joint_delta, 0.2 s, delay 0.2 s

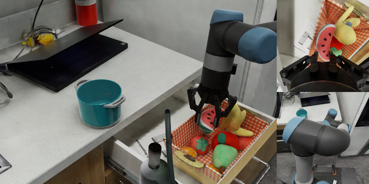R joints -201 -68 111 -122 -80 43, 527 -8 163, -11 23 -97, -90 -43 0, 37. Camera 149 595 746, 60 -55 -58, -67 -74 0

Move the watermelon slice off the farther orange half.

R491532514457498492464
